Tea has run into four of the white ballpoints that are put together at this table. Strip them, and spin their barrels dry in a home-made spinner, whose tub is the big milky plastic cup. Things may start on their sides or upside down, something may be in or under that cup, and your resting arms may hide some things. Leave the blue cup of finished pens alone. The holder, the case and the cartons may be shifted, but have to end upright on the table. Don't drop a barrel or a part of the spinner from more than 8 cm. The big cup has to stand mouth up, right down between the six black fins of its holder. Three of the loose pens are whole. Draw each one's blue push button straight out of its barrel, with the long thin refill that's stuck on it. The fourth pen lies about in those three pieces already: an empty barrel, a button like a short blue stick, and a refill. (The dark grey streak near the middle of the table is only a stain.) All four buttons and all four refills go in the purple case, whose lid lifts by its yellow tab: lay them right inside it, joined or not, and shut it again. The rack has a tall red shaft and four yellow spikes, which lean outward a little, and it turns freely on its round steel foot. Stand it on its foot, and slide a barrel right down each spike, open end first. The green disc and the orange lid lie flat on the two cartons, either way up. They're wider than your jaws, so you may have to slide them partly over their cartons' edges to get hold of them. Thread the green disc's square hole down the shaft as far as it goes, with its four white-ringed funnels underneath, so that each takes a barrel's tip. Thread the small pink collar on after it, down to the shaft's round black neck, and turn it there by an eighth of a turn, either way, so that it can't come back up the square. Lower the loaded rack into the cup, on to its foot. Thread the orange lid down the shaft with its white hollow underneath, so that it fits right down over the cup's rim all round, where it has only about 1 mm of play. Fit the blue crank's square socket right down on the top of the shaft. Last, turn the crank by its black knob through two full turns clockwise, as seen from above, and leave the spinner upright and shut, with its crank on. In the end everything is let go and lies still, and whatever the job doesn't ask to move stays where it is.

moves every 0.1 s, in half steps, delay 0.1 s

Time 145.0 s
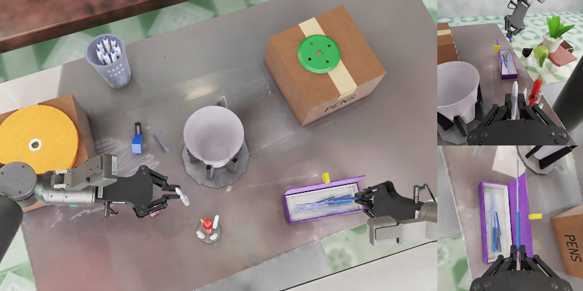C574 R568736291442572538491448585004e644620244 L483712288596528499501495400009e413642228

R516508504503496486497 L525512481
R510506502502498490497 L529506480
R508504502502498492497 L521506480
R506502501501496494497 L518506484e495492505
R506502501501496494497 L513506487e494490507
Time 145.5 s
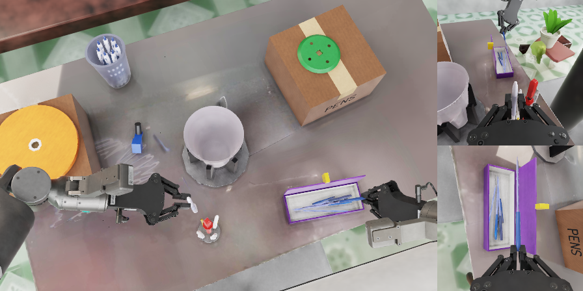C574 R572738291448577538483448584004e644619245 L488715285596530498499495400009e413642229

R504502501 L511504488
R502502500501498496497 L511502490
R504502501 L511502490
R503502503501498496497 L511504488
L507504489
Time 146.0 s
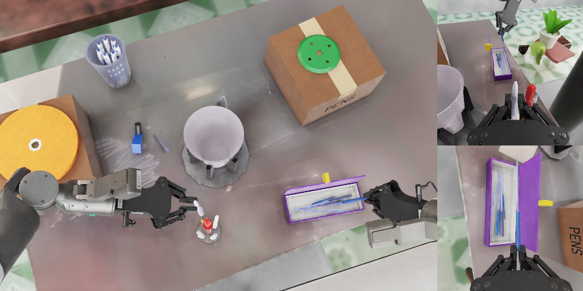C574 R573739291451579537480448583004e644619245 L491715284595530498499496400009e412641230

L502504490
L499504494
L501504494e499494506
L501504494e499494506
L499502496
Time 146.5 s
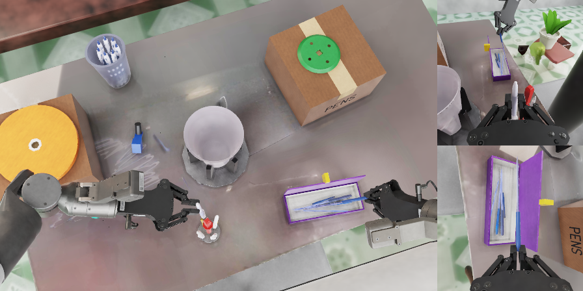C574 R573739292451579537479448583004e644619245 L491716283595530497499495400009e412641230

hold
hold
R500526502496500499497 L499508498
R497548505 L497512497
R498550510496502499497 L497514497
R499530506 L499510496
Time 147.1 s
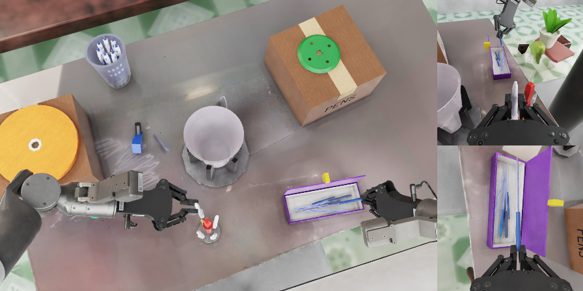C574 R573744292452580535478450584004e642624243 L490717283595530497499495400009e413641231

R499522506 L501510496
R497526503 L501512496
R497526503 L501512494
R497522503 L501510494e504498511
R498518501 L501508494e503496513
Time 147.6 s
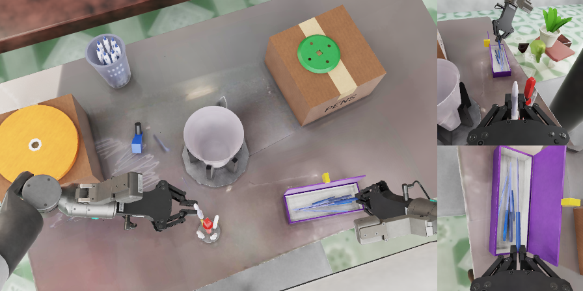C574 R572751293452580535479451584004e639631241 L490719283595530498499495400009e414642232

R498514501 L500508498
R500512500 L500506498
R500512502 L502506499
R498514501 L500506498
R498512501 L501506496
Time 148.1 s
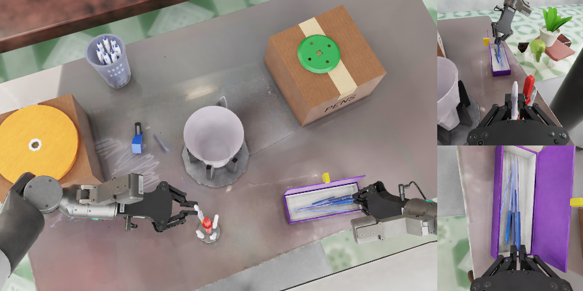C574 R572754294452580535479451584004e638634240 L490721283595530497499495400009e415642233

R499506498 L501504496
L503502497
hold
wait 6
R500500500500500500514 L500530498
R502500500500500500509 L501554496
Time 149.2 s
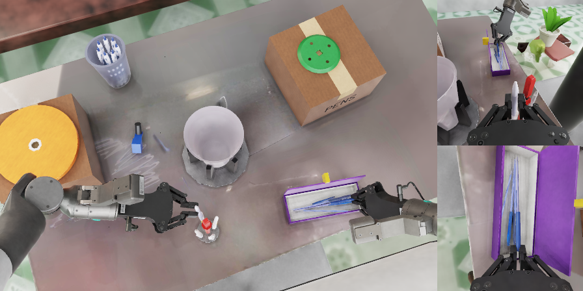C574 R571755294452580535479451584004e637635240 L490722282595530497498495400009e416643233

R500500500500500500506 L501546496
R504484499 L500532498
R507470498 L500524500
R506464499 L500522500
R504470499 L500518502
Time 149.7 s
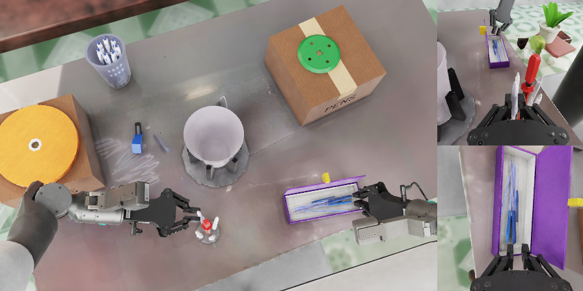C574 R572751293452581535479451584012e639632241 L491731281595530497498495400009e423649236

R504476499 L500514502
R504482501 L500512502
R501484502 L498510501
R501486502 L498508501
R503486503 L498508501e507498512
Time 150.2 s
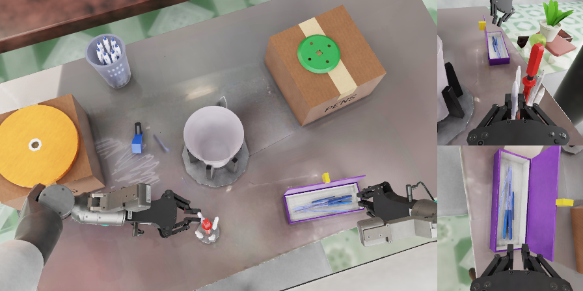C574 R573747292452581535479451584012e641627242 L491734281595530497498495400009e427651237

R503486503 L500508502e507498512
R503486503 L499510498
R501492504 L498504500
R501496504
R501498504
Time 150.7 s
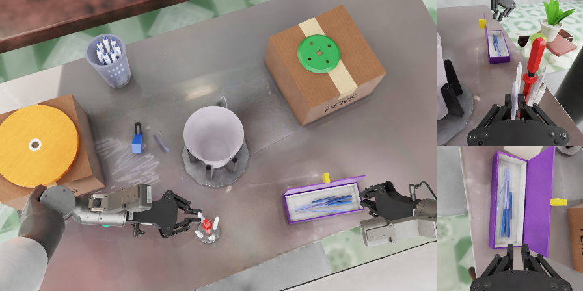C574 R573744292452581535479451584012e642624243 L491736281595530497499495400009e428651239

R501498504
R501500504
R501498504
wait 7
R498498493494510501509 L500500500500500500529
R493496486490522500509 L500500500500500500529
R489492487491524502507 L473486502500500500524
R488492489491520502500 L446474502500500500506
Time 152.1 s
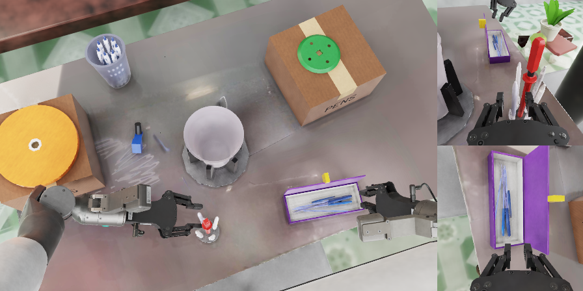C574 R573744291455582536485454587020e642624242 L491736281595530497499495400031e428651239

R493494494494518501500 L428468508
R491492494492520500500 L445480514498486501500
R489492493490524500500 L459494517495474503500
R486488497488526499500 L472510512493468504500
R485486501487528501500 L480518507491464504500
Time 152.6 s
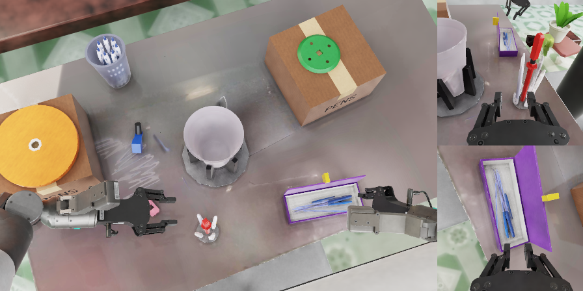C574 R572742289464586537505462592021e642625238 L478732284595531508511493401037e420647234

R485486505489528502500 L488522505491464502500
R486486505490526500500 L490522506491464502500
R485486503488526499500 L492522506491464502500
R485484505490526500500 L492522506491466504500
R484484508490526500500 L493522504491466504500
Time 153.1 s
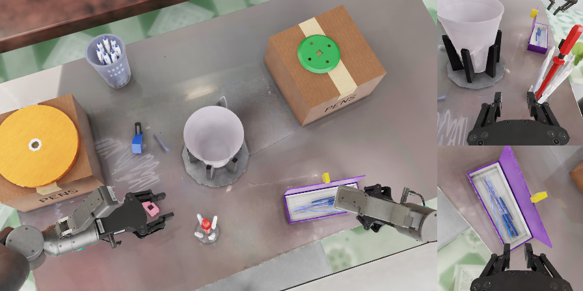C574 R569739289474590535527473592021e640629234 L474737287586535536543487411037e414645224

R484484508488526499500 L494520507493464502500
R483484512488526499500 L495520505493464502500
R482484514490526500500 L495518505491464504500
R484484517490526500500 L494516507491464504500
R484484517488526499500 L497516505493464502500
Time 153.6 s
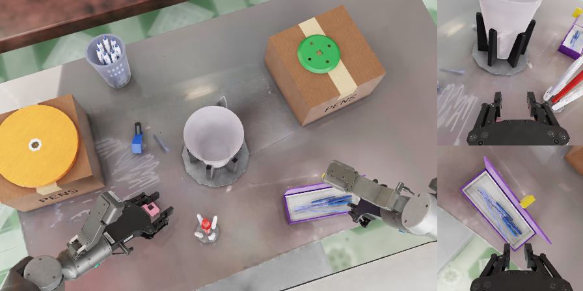C574 R567736290484595528548482586021e634637229 L472743290569542560570484431037e412645217

R483484519488526499500 L497514505493464502500
R479484520488526499500 L495514503491466504500
R481486520488526499500 L493512504491464504500e505510468
R482486524488526499500 L494510507493464504500e509514469
R486486523486526497500 L495508503493464504500
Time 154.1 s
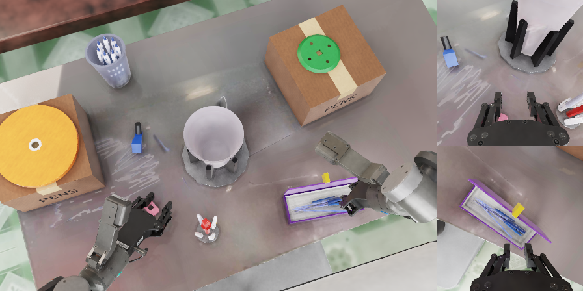C574 R563733292490598519566492574021e626648229 L469747292544549575589484458037e412646212

R493488521483526494500e525486621 L497506505491464504500
R493486519480530491500e505498606 L497506503491464504500
R495486521478532491500e489510588 L497504503493466504500
R492486523478532491500e473522570 L498502501491466504500
R490486524480530491500e469524562 L497502503491464504500
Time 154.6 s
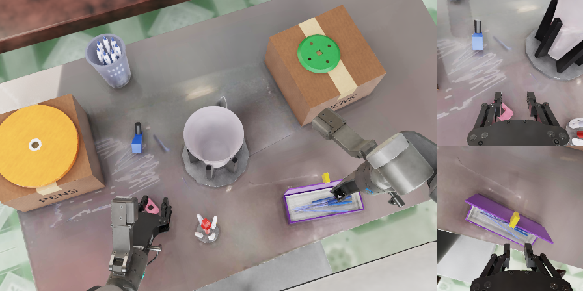C574 R560731295495600508580499560021e627648246 L466749293515557581599487491037e416650208

R486490525481530493500e471516563 L497500503491464504500
R485494527485526494500 L496500499491466504500
R488498524485524492500 L494498501491466504500e531526489
R492500523488522491500e500454603 L496498501489466504500e535528492
R500502518494512492500 L500498500494478501500
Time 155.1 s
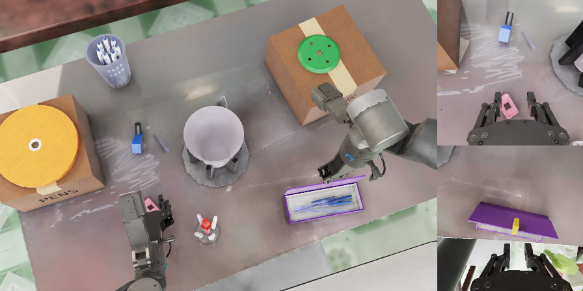C574 R556729299500600491593503538021e623648264 L463750293487564576597493523037e422655208

R499502512493510494500 L500498502496482501500
R496504507491514496500 L490502498493478504500
R497502514491514494500 L496500501491478502500
R497504512491514494500e487478546 L496502499491478502500
R499506514492516492500 L494502501491476502500
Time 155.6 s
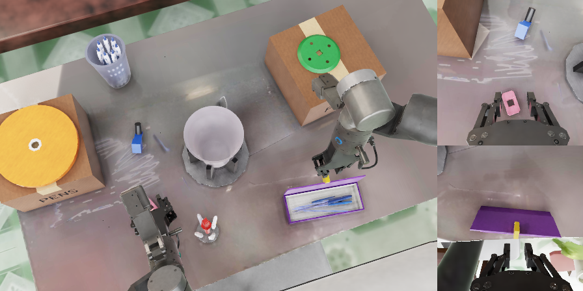C574 R554729301502598483596502526021e621642276 L462750292471568567591497542037e428660208

R499508512492516492500 L496504499491476502500
R498506508495508497500 L498502501496488501500
R501502504 Le512506493
Le507504489
hold
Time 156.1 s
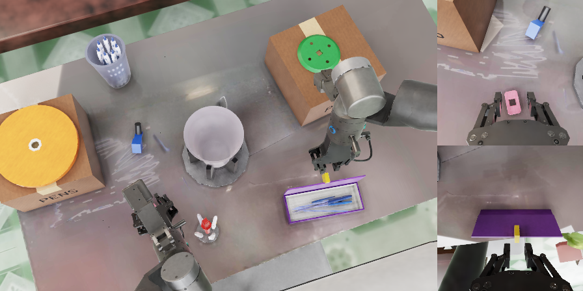C574 R554730303504597478598500518021e618640282 L461751292463571560585500552037e432662210

hold
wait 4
R500516498 L500516500
R501528494 L499530498500498500500
R501532488500502500500 L497534495
R500520492e497490514 L499520496
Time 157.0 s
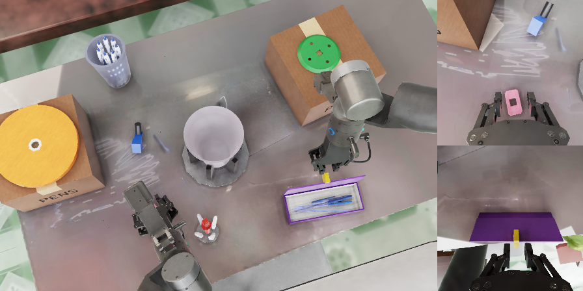C574 R554733303504598478598500518021e618640282 L461755292463571560585500553037e434663209

R499516494e496486518 L499510498
R504516499 L498506500e513506491
R503518497 L498506500e513506491
R499514496 L499508496
R499514494 L500506498
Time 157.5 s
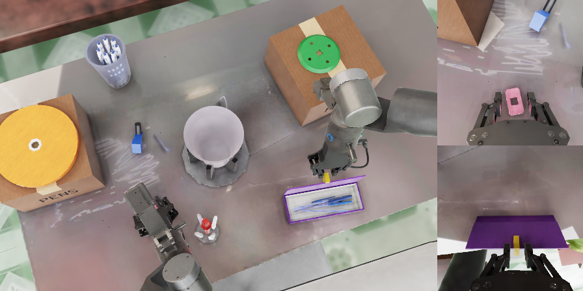C574 R554737302504598478599500517021e617639283 L461757291463571560585500553037e437665208

R499514494e495494511 L500504500
R499514494e495492513 L500504500
R502506499 L498504500
L498504500
hold
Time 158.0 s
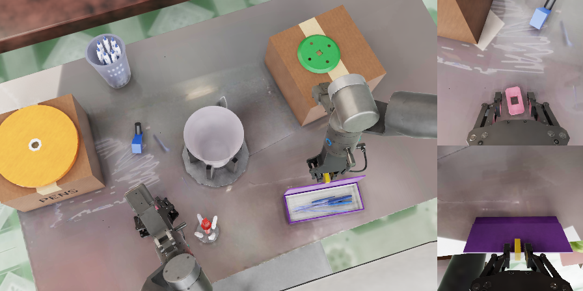C574 R554740301504597478599500517021e617639285 L461758291463571560585500553037e437665208

hold
hold
hold
R498500501500500500478 L500500500500498500462
R498500501500500500478 L500500500500498500462
R498500500500500500488 L500500500500498500475
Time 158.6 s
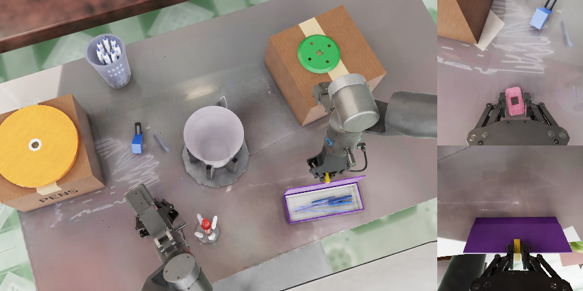C574 R554740301504597478599500517010e617639285 L461759291462571560585500553024e437665208

R500500500500500500492 L498502500500500500478
R500500500500500500492 L500500500500500500478
R499500498500500500492 L498500500500500500478
hold
hold
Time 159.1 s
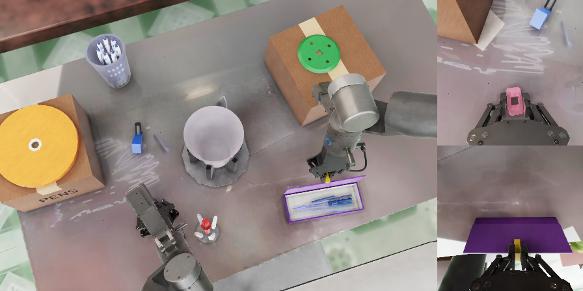C574 R554740301504598478599500517008e617639284 L461759291462571560584500553023e437665208

R502500492512500501492 L499470496500504500490
R502498484526500504492 L500440492502510500490
R503500478521498505492 L501446494502510500490
R504500474524498504492 L506464485502520500490
R504500476532500505492 L510470476502534500490e452468462
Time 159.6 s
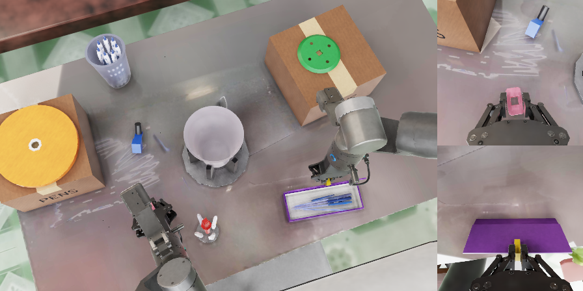C574 R555739300501600494599500517008e622637280 L461750290466570563588499548023e431661205

R504502466534500506492 L508470467502540500490e442458457
R504504464534498506492 L508468465502538499490
R503506464533498508492 L508464467502538500490
R504508464533498508492 L508464467500538500490
R504512464534500506492 L507462469502538500490
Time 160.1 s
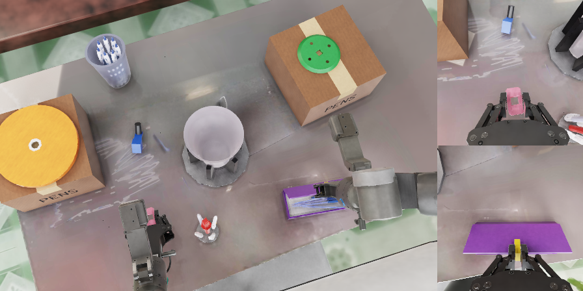C574 R555740296495596528599500517008e628636272 L465742283490569572599498516023e417650198

R504514464534500506492 L507460471501540502490
R504516464534500506492 L508460467500540502490
R506518466534500504492 L507456469500538502490
R507520469534500504492 L507456469500538502490
R507522469534500504492 L509456469500538502490
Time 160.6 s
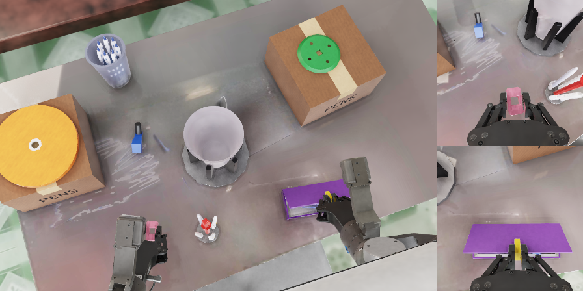C574 R556741291490580559599500517008e627643264 L468732275515568571598498481023e406635194

R509524471534500504492 L507456471501538502490e474438479
R508526473534498504492e477544433 L507456471500538502490e478438480
R508526477534498504492e473542424 L505456468499538504490
R511526480534502504492 L507454471499538504490
R510526486532504504492 L506458477499534504490
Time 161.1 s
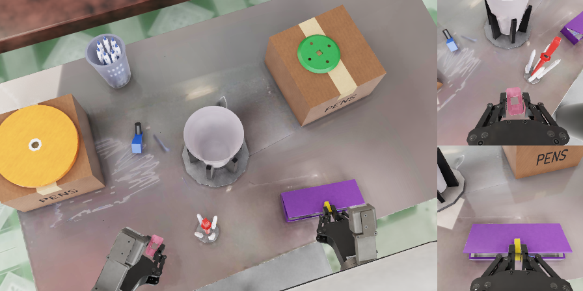C574 R556745287485556582598501518008e621653250 L471721267539569561585499448022e400620191

R509524488526502502492 L502464482499528504490
R508518492522500501492e465524432 L503470486501522504490
R507512496513500499492e482510438 L501480494501512502490
R514512495508504500492 L501484494500512502490
R510510500512504501492 L502486492500512502490
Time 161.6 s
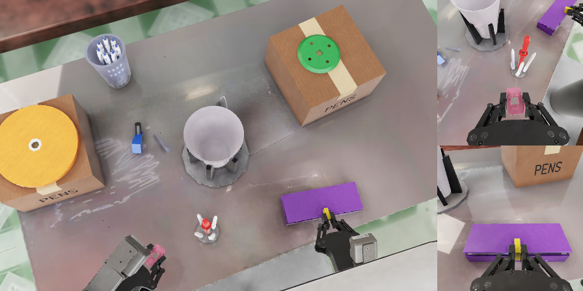C574 R556749284483538591598500518008e612660237 L473714262549570552573500432022e398611189

R505510497512502501492 L499484494501512502490
R505510497508500500492e475508457 L501486494500510502490
R505508497508500500492e477504451 L500488498500508502490
R511508496508504500492 L501488496500508500490
R511508498508504500492 L501488496500508500490
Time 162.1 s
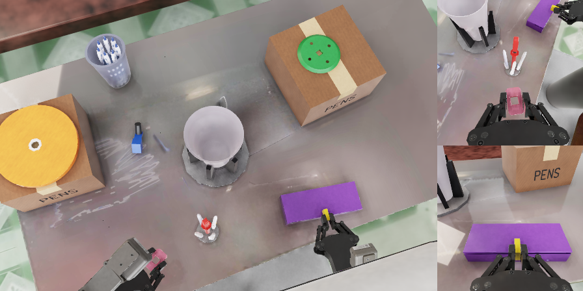C574 R556750284482529594598500518008e606662230 L474711260553571546566500425022e398607189

R506508499506502499492 L500490498501508502490
R506506501e484502480 L500494500
R506504501e494498482
R509502498
R506502499
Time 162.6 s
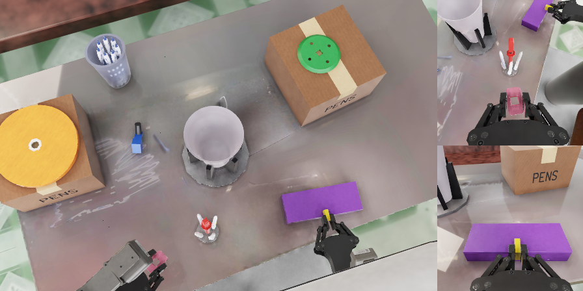C574 R556751284483525595598500518008e603663227 L474710260554571545563500423022e397606188

R504502499
R504502499
R504502499
R504502499
R504502499
R504502499
R504502499
R504502499
R504502499
R504494501484500496492
R503484505468500495492
R501474506462500495492
R490470506462500497492
R486472509464500497492e561456519
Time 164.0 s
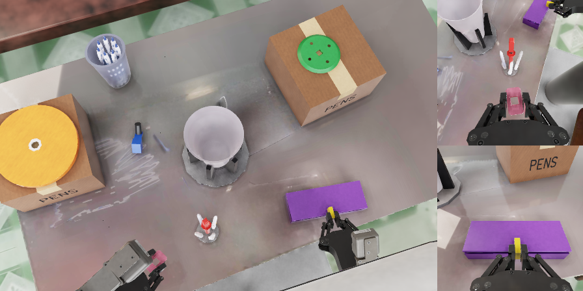C574 R558749285486547587599498516008e616656230 L474709260554571545563500422022e397606188

R487472511464498497492e551460520
R487474513464498497492
R488474516464498497492
R487474520464500497492
R487476521466500498492
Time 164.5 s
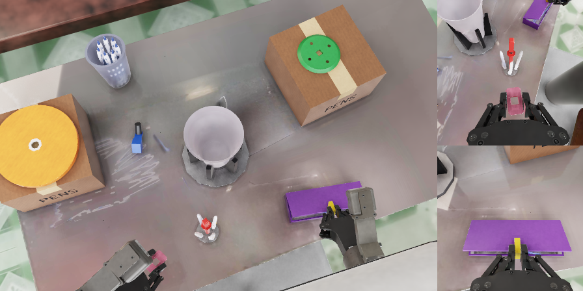C574 R558745287490575566599499516008e628647237 L474709260554571545563500422022e397606188

R486476523466498496492
R488478526466498496492
R487480528466498498492
R487482530466500498492
R486484532466500496492
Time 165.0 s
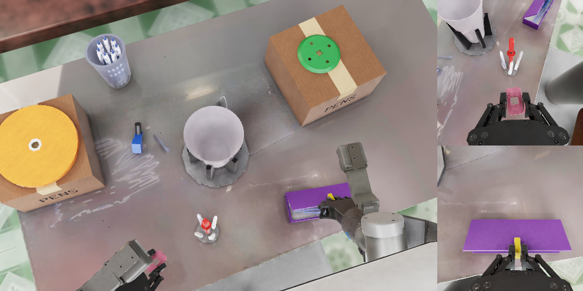C574 R557742290495593537599499517008e630644246 L474709260554571545563500422022e397606188

R486486532466500496492
R490490526482500498492e480520514
R492492525486500499492e480520514
R492494517480500497492
R492492525480500497492
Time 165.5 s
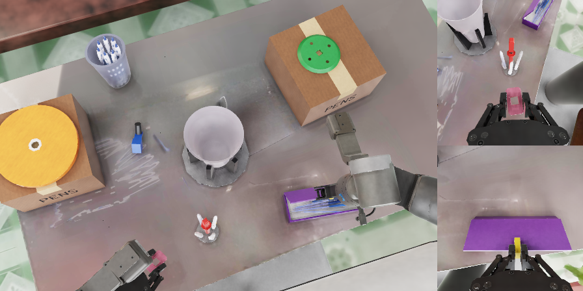C574 R556740294499599512598499517008e625649253 L474709260554571545563500422022e397606188

R493494527480502497492
R493496527480502497492
R493496527480500497492e478500556
R495496521488500499492e491488555
R497498514
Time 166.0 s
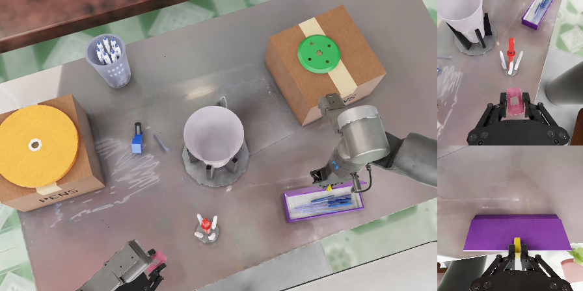C574 R555739298501600492599500517008e620651261 L474709260554571545563500422022e397606188

R497500505
R495500503
R495498503
R495498503
R495498503
R495498503
R495498503
R495498503
R498500501
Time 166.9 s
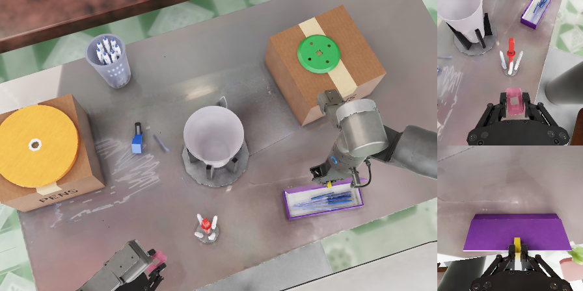C574 R555739299502600491598500517008e620650265 L474709260554571545563500422022e397606188

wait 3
R498500500500500500528
R498500500500500500528
R500500500500500500523
R500500500500500500506
hold
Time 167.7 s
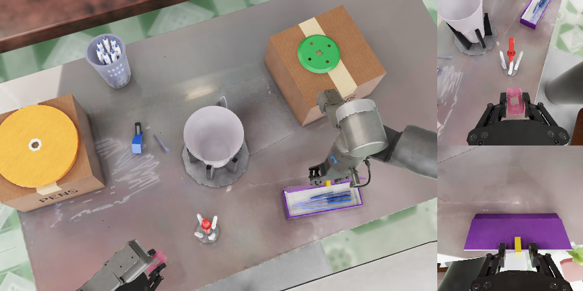C574 R555739299501600492598500517034e620650265 L474709260554571545563500422022e397606188

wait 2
R500464500502496500500
R502430500501490502500
R503442495505478505500
R510472484508466508500e540448514
R512498466506462508500e539450507
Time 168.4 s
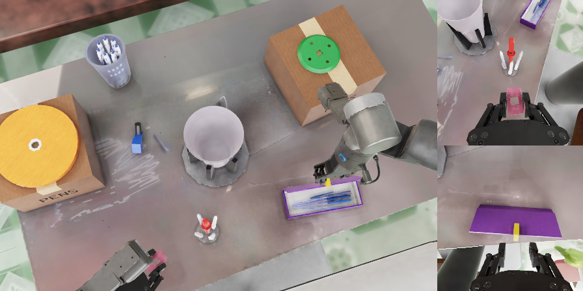C574 R555730298499600494596502528035e624645266 L474709260554571545563500422022e397606188

R517506465507460506500
R513512462504460507500
R514516458504462507500
R514518460505462505500
R509518461503462505500
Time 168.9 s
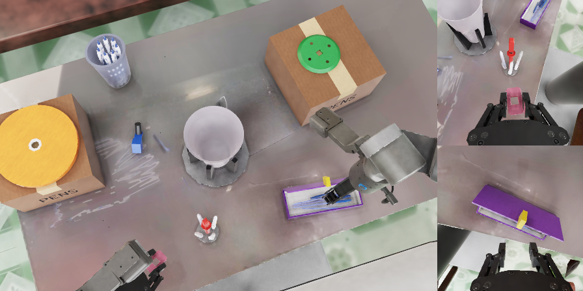C574 R558732291493600500580505559035e632636266 L474709260554571545563500422022e397606188

R506522465503462505500
R504524468505462505500
R501524471504462507500e505480514
R499522477504464507500e504482517
R502524482505462505500
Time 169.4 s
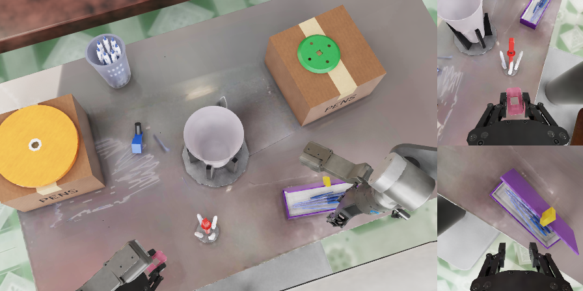C574 R558737284487599502555506583035e634632266 L474709260554571545563500422022e397606188

R498526481505462505500
R498524483504464507500
R500524484504464507500
R501522488505462505500
R500522490503462505500
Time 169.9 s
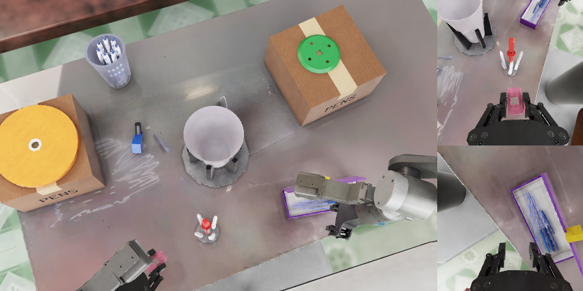C574 R557743280480598501523504597035e633630270 L474709260554571545563500422022e397606188

R497520497503464505500
R498518501505468505500
R497512503503478503500
R499510506502482500500
R493508511501480502500
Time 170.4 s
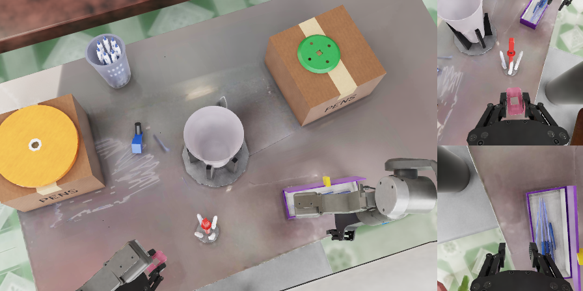C574 R556747279476597497496502600035e632630273 L474709260554571545563500422022e397606188

R495510513503480503500
R497510512503482503500
R499506506502490500500
hold
hold
